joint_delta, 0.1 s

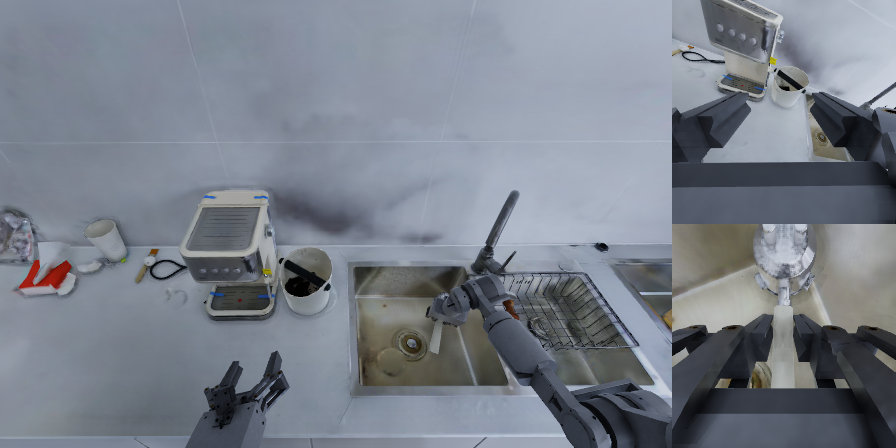R joints 122 -93 -79 -49 -16 57 39, 658 -340 58, 39 -16 -90, -38 -92 0, 21. L joints 111 107 -20 -104 88 80 -92, 363 146 408, 91 -6 -40, 7 -95 31, 66. Torso joints 34. Base. Camera 105 2 992, 73 0 -68, 0 -100 0

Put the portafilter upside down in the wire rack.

R487488506402496580471479 L500500500500500500500499 B500500500
